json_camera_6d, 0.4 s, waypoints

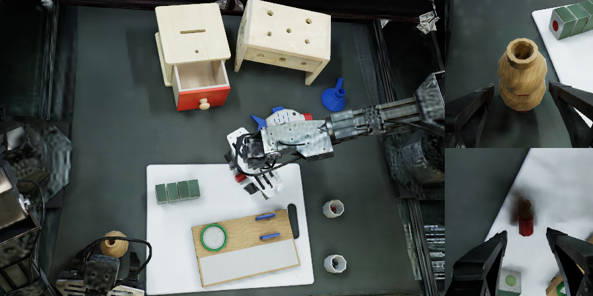R 42 64 875, -18 33 93, 54 82 -19, 46. L -215 196 772, 2 -63 78, 98 18 12, 62. Camera 863, 17 -32 -93
{"right": {"position": [0.042, 0.064, 0.875], "rotation": [0.824, -0.467, 0.321, 0.538, 0.822, -0.186], "gripper": 0.046}, "left": {"position": [-0.215, 0.196, 0.772], "rotation": [0.219, -0.758, -0.615, 0.976, 0.183, 0.121], "gripper": 0.062}}

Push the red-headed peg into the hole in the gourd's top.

{"right": {"position": [0.041, 0.067, 0.887], "rotation": [0.826, -0.472, 0.307, 0.539, 0.821, -0.188], "gripper": 0.047}, "left": {"position": [-0.214, 0.193, 0.773], "rotation": [0.209, -0.765, -0.609, 0.978, 0.180, 0.109], "gripper": 0.062}}
